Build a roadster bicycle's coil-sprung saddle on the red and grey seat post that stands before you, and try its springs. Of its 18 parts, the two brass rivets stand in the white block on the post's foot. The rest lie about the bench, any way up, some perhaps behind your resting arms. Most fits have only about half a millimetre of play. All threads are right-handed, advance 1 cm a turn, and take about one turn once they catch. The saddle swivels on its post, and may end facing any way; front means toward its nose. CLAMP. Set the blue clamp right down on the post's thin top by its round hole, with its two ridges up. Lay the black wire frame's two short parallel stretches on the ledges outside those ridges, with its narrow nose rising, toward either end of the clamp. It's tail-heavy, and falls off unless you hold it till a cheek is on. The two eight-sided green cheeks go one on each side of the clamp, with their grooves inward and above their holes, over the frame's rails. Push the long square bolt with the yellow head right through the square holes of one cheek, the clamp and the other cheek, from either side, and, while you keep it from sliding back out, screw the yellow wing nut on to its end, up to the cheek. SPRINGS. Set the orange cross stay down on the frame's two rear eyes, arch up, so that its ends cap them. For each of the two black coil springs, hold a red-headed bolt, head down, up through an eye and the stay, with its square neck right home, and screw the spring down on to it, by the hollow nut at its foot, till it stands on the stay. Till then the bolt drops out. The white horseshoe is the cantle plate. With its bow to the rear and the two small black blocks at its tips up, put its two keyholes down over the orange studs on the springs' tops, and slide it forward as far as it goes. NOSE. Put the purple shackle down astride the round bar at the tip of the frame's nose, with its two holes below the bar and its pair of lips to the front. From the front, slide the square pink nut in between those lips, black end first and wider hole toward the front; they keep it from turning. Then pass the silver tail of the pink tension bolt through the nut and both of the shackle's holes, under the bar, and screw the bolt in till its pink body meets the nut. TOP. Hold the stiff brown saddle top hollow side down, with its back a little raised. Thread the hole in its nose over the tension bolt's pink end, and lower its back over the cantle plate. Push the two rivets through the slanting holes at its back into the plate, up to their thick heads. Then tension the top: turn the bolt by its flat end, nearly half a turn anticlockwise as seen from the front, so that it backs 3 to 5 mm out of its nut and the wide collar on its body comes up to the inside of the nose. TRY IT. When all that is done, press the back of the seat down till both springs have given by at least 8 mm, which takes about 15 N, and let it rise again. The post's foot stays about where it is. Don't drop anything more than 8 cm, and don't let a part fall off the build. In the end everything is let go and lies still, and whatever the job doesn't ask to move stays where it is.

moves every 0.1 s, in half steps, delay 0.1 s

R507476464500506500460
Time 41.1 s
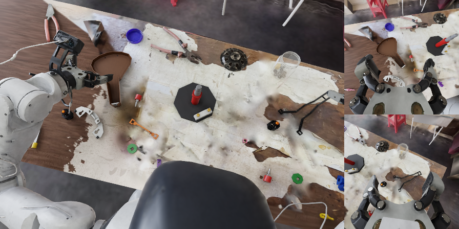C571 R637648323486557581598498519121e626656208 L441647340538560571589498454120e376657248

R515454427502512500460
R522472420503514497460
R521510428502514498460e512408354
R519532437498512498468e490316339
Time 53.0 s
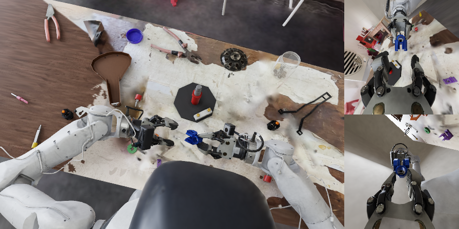C571 R521673285404510527484559421029e621673200 L504673289598516487480556419056e379663250

R489500506
R490496508501502504490
R490498508499502506490
R489500506
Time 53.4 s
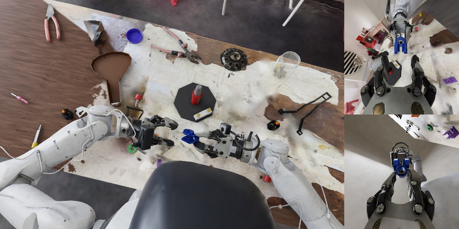C571 R519673286404508526482557420029e620673202 L504673289598516487481556419056e379662250

R493500506
R497498505 Le497488505
R501498506 Le497488505
R501498506e505492503
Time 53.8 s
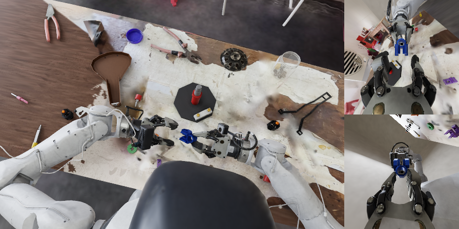C571 R517673286404507526482557420029e619675203 L504673289598516488481556419056e379661251

R501498504
R503498503
hold
hold
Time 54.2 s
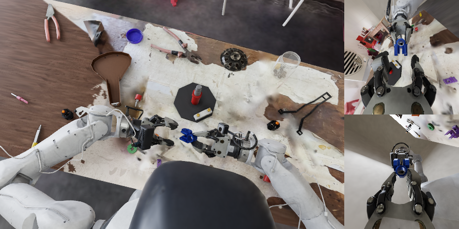C571 R517673287404507527482557420029e620674203 L504673289598516487481555419056e379661251

hold
hold
L516502501
L531506500502498500500
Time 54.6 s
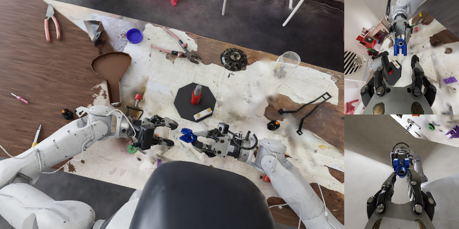C571 R517673287404507527482557420029e620674203 L504673289598516488481556419056e379661251

L532506497
L518502496
L516500497
L518502498
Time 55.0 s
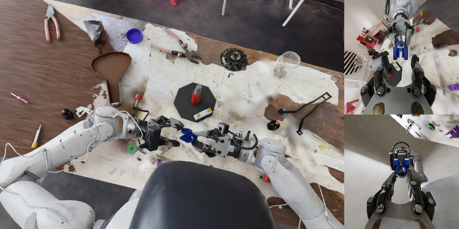C571 R517673287404506527481557420028e620674203 L509674289598516489481556419056e382665253

L518502498
L512502499
L510502500
L510502500
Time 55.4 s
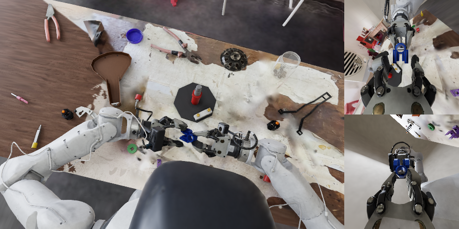C571 R517673287404506527481557420028e620674203 L512674289598516488481556419056e384667254

L512502499
L512504499
L508502500502500500460e502496508
L502502502502500500460e499492506
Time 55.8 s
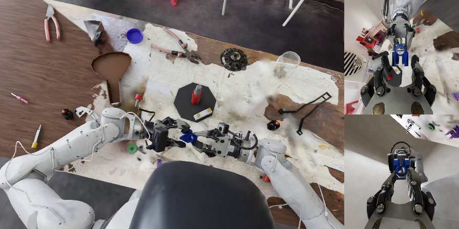C571 R517673287404506527481557420028e620674203 L514675288598516488481556420050e385669255

L498502502500500500460
L498502502500500500460
L498502502500500502460
hold
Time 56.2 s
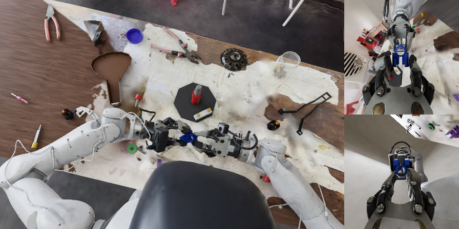C571 R517673287404506527481557420028e620674203 L515675288598515488481557420044e385668256

hold
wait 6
R500500500500500500514
R500500500500500500514
R500500500500500500512
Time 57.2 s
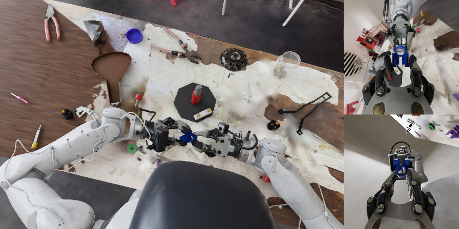C571 R517673287404506527481557420034e620674203 L514675288598516488481557420044e385668256

hold
hold
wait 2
R519498494
R534498489
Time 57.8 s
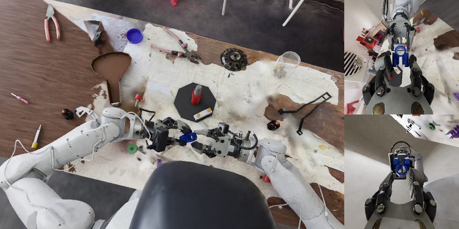C571 R518673287404506527481557420041e620673203 L514675289598516488481557420044e385668256

R537500490
R519502494
R516500497
R517500494
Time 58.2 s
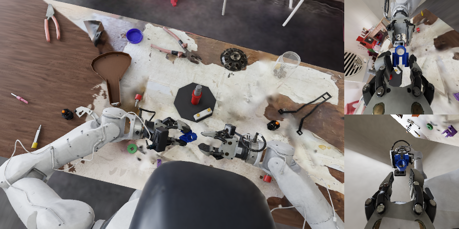C571 R524672285404506527481557420041e622669199 L514675289598516488481557420044e385668256

R520500496
R518502496
R516502497
R514502497
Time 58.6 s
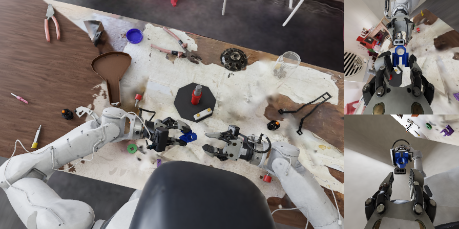C571 R527672284404506527481557420041e624667197 L514675289598516488481557420044e385668256

R516500497e509478494
R512500497e507480496
R506502499
R500500500
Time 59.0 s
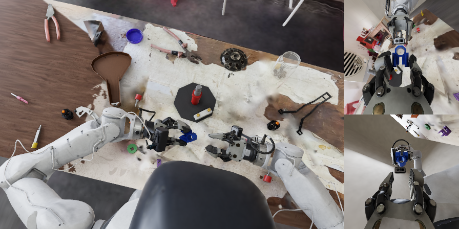C571 R529672284404506527481557420041e625664196 L514675289598516488481557420044e385668256

hold
hold
R510498528502504498500 L504498511494490501490
R520496557505508495500 L507496521489482504490
R527492568507508492500 L505494522489480504490
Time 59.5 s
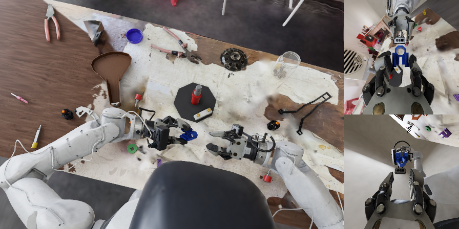C571 R531672287404507528481557420041e624665198 L515675290598517493485554417044e385668256

R527492568509508492500 L505494522489480506490
R528490572509510492500 L505496523487480507490
R527492570507510492500 L505494523487482505490
R527490570507510492500e495496542 L507492523489482504490
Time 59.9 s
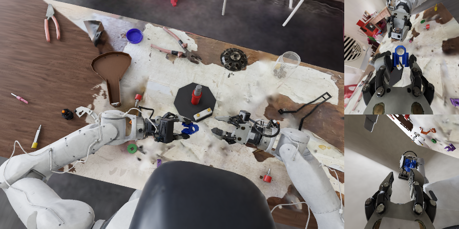C571 R536671301407511535480562424041e622668205 L516674295598521505495545411044e385668256

R527492570509510492500e495490542 L507492523489480506490
R525494568509508492500 L507492521489480506490
R525492568507508492500 L507492523489482504490
R525492568507508492500 L507490523489482504490
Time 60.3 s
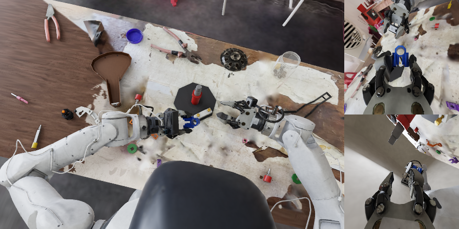C571 R542670315410515541479567429041e621668213 L517673301595527517507537407044e387669258

R527492568507508492500 L507490523489480506490
R515494540503506495500e499482525 L508488527487476507490
R503494514e506478507 L509488533483474508490
L511488532481472508490
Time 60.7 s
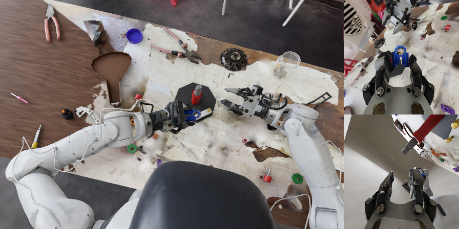C571 R545669325413517546478570432041e619667220 L519671307589534530521528406044e391670262

L511488534483472508490
L511486532483472508490
L510488537481470508490
L512488536481472508490
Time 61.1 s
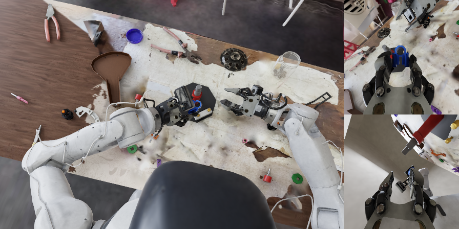C571 R545669325413517546478570432041e619665220 L520669315579544543540517410044e400672269

Re506484501 L512488536483472508490
Re508482500 L512488536483472508490
L511490534481472508490
L510488537481470508490
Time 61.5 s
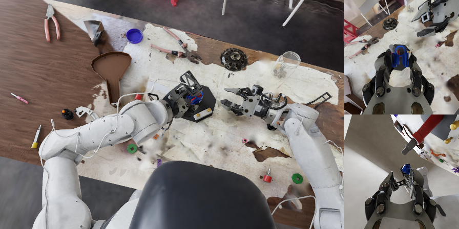C571 R546669325413517546478570432041e620664220 L522667322565555552558507419044e412670278

L510488537483470508490
L510490537484472510490e542434544
L510492535484474510490e533424540
L502492528491482508490
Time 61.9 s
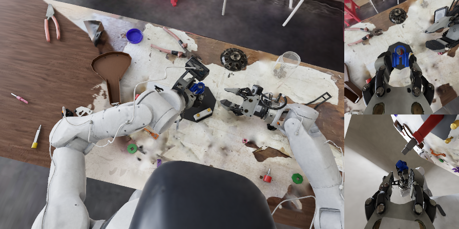C571 R545669325413517546478570432041e620663220 L524666329550566555574501432044e422662286

Re506484501 L503506514497492503490
Re506484501 L499518506496494501490
L499522504496496501490e489476506
L499520504497496503490e487470507
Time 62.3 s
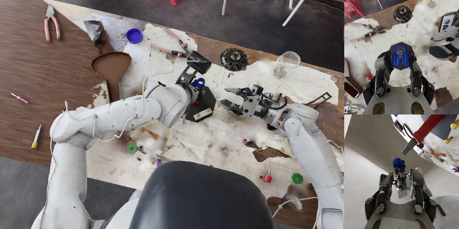C571 R545669325413517546478570432041e621662220 L525666332546569556578499437044e425657289

L494512511501494504490
L497512507
L499516504498498502490
L498518502e495486503
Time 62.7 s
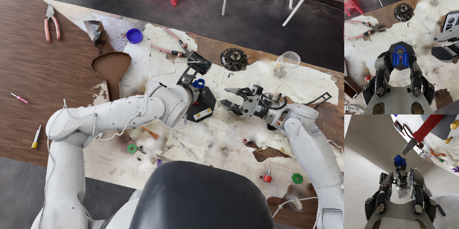C571 R545669325413517546478570432041e621662220 L525669333544570556579500439044e424653290

L498512500e495484503
L495502505
L497502503
L497502503
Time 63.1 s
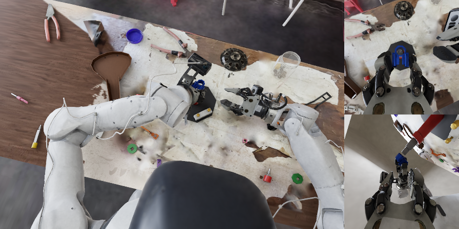C571 R545669325413517546478570432041e621661220 L525670333543571556579500439044e423652290

L497502503
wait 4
L498504500
L498508500
L500506498
L500504498
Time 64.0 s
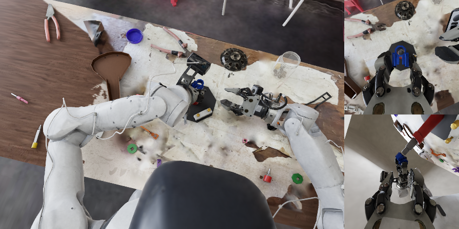C571 R545669325413517546478570432041e621661220 L525671334543571556580500439044e423652290

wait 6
L500504500
L500510500
L500514500
L500510498
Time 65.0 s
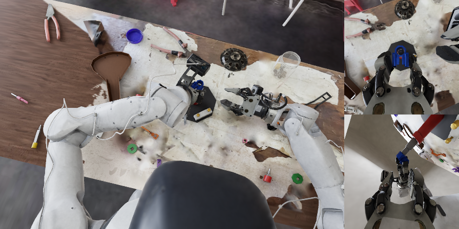C571 R545669325413517546478570432041e621661220 L525673333543571556580500439044e422653289

L500510498e496490501
L500512500e496490501
L498512500
L500508500
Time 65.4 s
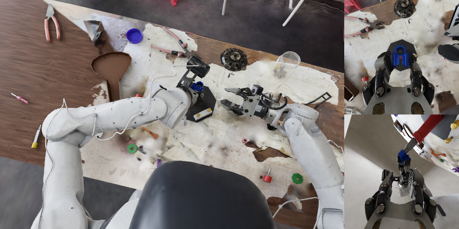C571 R545669325413517546478570432041e621661220 L525674333543571556579500439044e422652289

L500510500
L500512500
L500514500
L498510500
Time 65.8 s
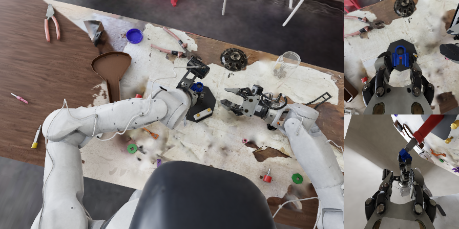C571 R545669325413517546478570432041e621661220 L525676333543571556579500439044e422653289

L498512500
L500512500
L500516500
L500510500
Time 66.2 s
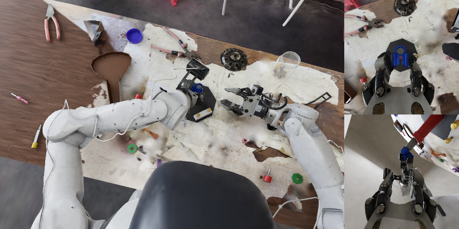C571 R545669325413517546478570432041e621661220 L525678333543571556579500439044e421654289

L498506500
hold
hold
hold
L500502500498498500514
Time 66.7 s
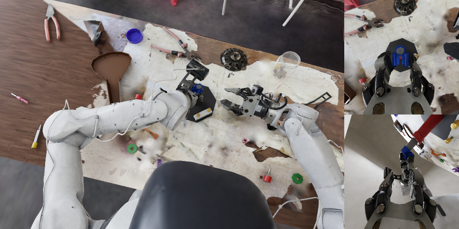C571 R545669325413517546478570432041e621661220 L525679333543571556579500439044e421655289

L500502500498498500514
L500502500500498500512
hold
hold
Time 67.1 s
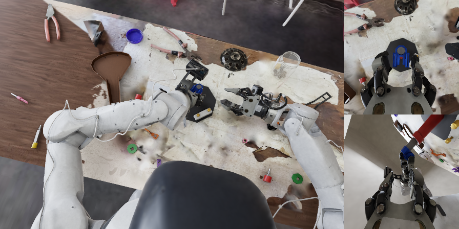C571 R545669325413517546478570432041e621661220 L524679333542571556580500440056e421654289

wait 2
L494482491
L486466481
L481454479
L482454481
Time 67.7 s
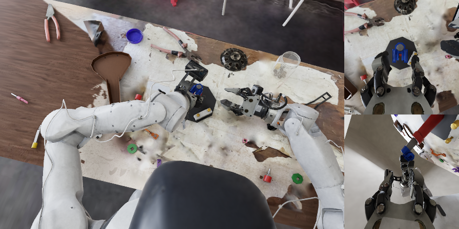C571 R545669325413517546478570432041e621661220 L523676330542571556580500440056e420653289

L490472490
L498488498
hold
hold
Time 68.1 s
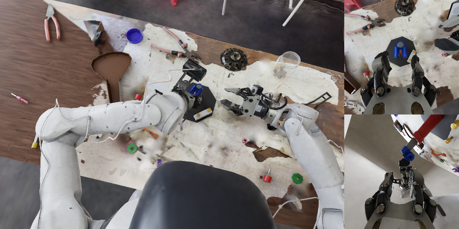C571 R545669325413517546478570432041e621661219 L521671328542571556580500440056e418650289

R495506475513500501512 L474510485492504510500
R489512451525502501512 L452522469483508518500
R486520446522502499507 L453520473487506517500
R486518444522502499500 L453520471487506515500e466462495
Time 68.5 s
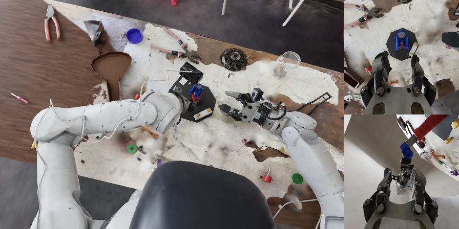C571 R544670320414511549477578442052e623662214 L516674324538578549578502437056e416648288

R485516440527502500500 L447524464483508518500e464456493
R486518446520502500500 L450518476488506519500
R484522444520502500500 L453520471485508517500
R485518440527502500500 L447524464483510518500
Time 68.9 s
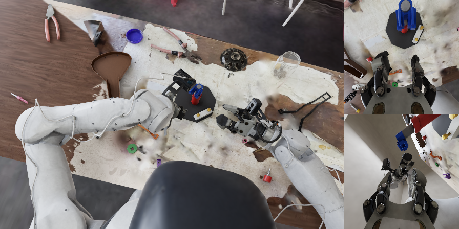C571 R542671309415501553476587458053e625661204 L506679317530588538574504433056e410642287

R484522444520500500500 L451522472487506517500e473462489
R486520446520502500500 L452522469485506517500e476456491
R485518442527502500500 L444522469486508519500
R484520446520502500500 L451520472487508517500
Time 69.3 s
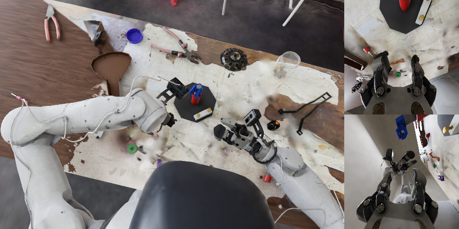C571 R540674299416491554475594477053e626659196 L496684310520595525569504428056e405636285

R484520446520502500500 L452522469485508517500
R485516442525502501500 L447526464482508520500e483456489
R487520448520502500500 L451522472485506517500
R487520448520504500500 L449520474487506517500
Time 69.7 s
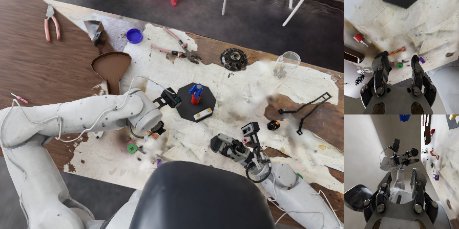C571 R537676287417481552475597495053e627658192 L486689303509599512564504423056e402631283

R485518442525504501500 L445524465484508520500
R487518448520502500500 L451522472485508517500
R493512475508500500500 L451522472485508517500
R497504495 L448522468485506517500
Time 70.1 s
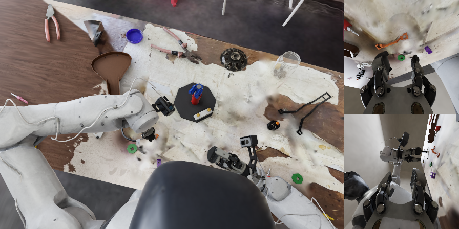C571 R534679278418473550475596511053e626658189 L476694296497600501559503419056e400625282

L453520471487506517500
L472512485492504510500e503468495
L479510488493504508500
L475510489494504510500
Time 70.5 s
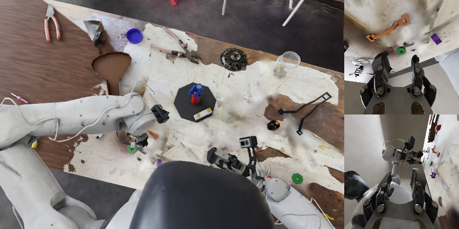C571 R534679277418472550475596511053e626658189 L468698291487599493556501417056e400620281

L476510485494504510500
L481508488495504507500e507472496
L485506489495502505500e509464496
L487504495497502505500
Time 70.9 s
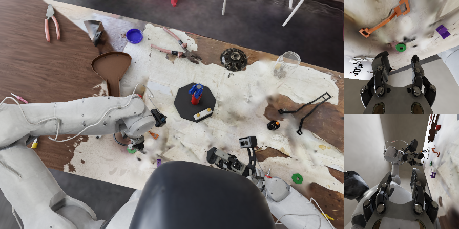C571 R534679277418472550475596511053e626659189 L464700288482598488554500416056e401617280

L489504496497502505500
L490504494
L490506494497502503500e514468497
L490506494497502503500e518460496
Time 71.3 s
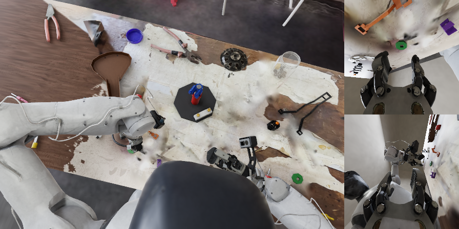C571 R534679277418472550475596511053e626659189 L462701286479597486553499415056e402614280

L490500502
Re498506492 L497500503
Re498506492 L500500500e506490499
Le506492499
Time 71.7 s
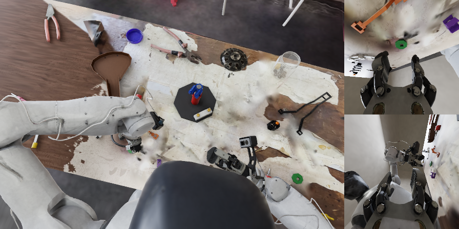C571 R534679277418473550475596511053e626659189 L461701286478596485553499415056e404610280

hold
hold
hold
hold
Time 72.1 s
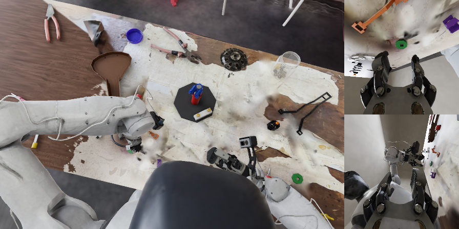C571 R534679277418472550475596511053e626659189 L461701286478596486553500415056e404609279

hold
L500522498500498502500
L500540498500494502500
L497540495498494502500
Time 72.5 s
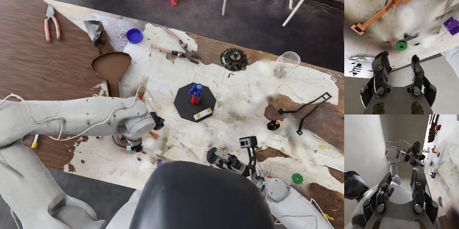C571 R534679277418472550475596511053e626659188 L461704286478597486554500416056e405609280

L497532497e520490506
L498526498e521482504
L495520503502498502500
L497516503
